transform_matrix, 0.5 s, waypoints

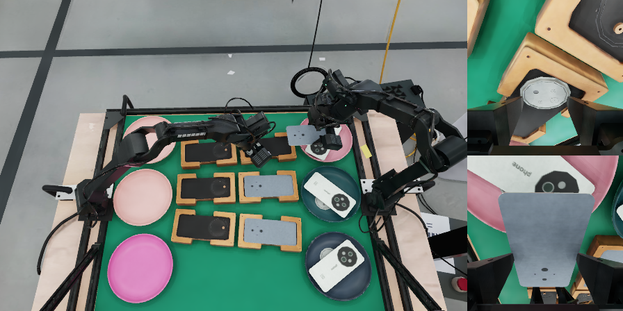R 220 -264 103, -3 42 -91, -100 -7 0, 73. L 205 -65 35, 24 -34 -91, 81 59 -1, 52. Camera -274 -6 989, 42 1 -91, -1 -100 -2
right matrix: 0.059 -0.998 -0.030 0.220 -0.903 -0.066 0.424 -0.264 -0.425 0.003 -0.905 0.103; gripper: 0.073
left matrix: -0.538 0.808 0.238 0.205 0.732 0.589 -0.343 -0.065 -0.417 -0.010 -0.909 0.035; gripper: 0.052

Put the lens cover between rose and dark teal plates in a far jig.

right matrix: 0.058 -0.998 -0.029 0.220 -0.904 -0.065 0.423 -0.264 -0.424 0.001 -0.906 0.103; gripper: 0.032
left matrix: -0.538 0.808 0.238 0.205 0.732 0.589 -0.343 -0.065 -0.417 -0.010 -0.909 0.034; gripper: 0.068
